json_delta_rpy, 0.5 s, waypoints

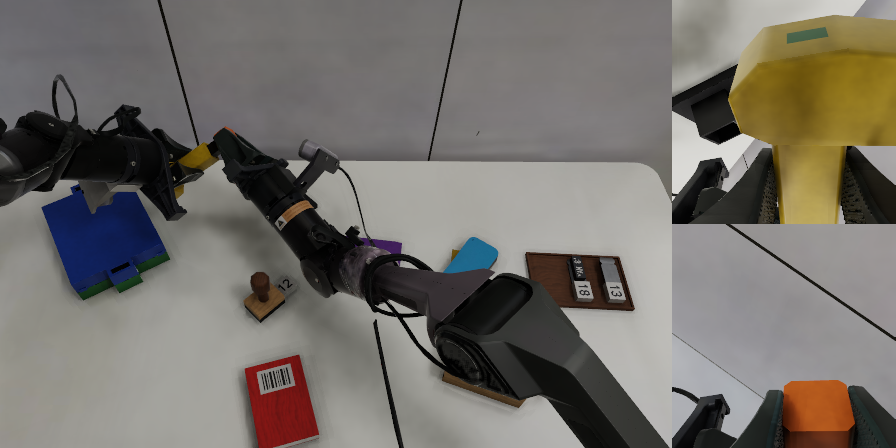R 534 153 157, 75 61 26, 52 -30 -80, 26. L 515 217 130, 56 -45 -70, 81 46 35, 26. Camera -2 20 688, 59 -1 -80, -2 -100 0

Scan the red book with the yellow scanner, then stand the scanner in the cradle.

{"right": {"position": {"x": -1.3, "y": 7.0, "z": -3.3}, "rotation": {"roll": -0.2, "pitch": 0.5, "yaw": -0.2}, "grip": 0.00}, "left": {"position": {"x": 0.9, "y": -0.6, "z": 0.7}, "rotation": {"roll": 0.4, "pitch": -0.4, "yaw": 1.1}, "grip": 0.00}}
